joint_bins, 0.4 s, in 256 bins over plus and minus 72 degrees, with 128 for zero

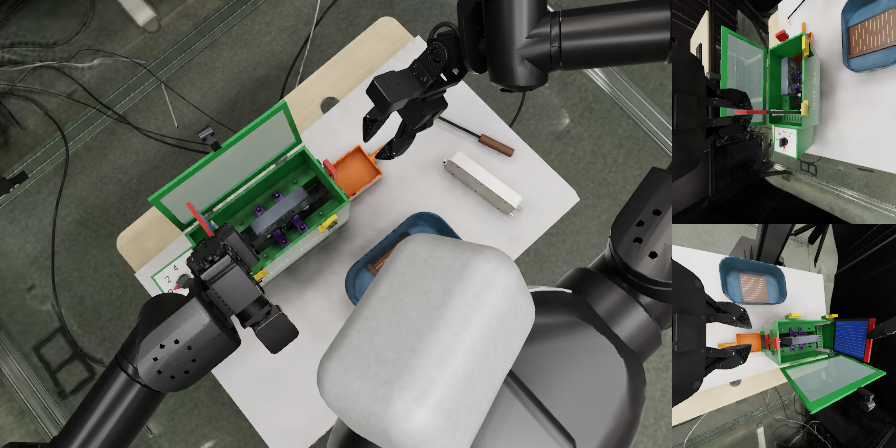R joints -71 -79 93 -121 -36 28 40, 356 -222 227, 7 50 -86, 99 -14 0, 29. L joints -56 48 -71 -130 -54 -16 -90, 395 85 297, 46 -2 -89, 5 100 0, 7. Camera 153 42 1222, 14 -12 -98, -66 -75 0

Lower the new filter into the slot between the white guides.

128 128 128 128 128 128 128 81 127 128 124 129 126 130 130 0
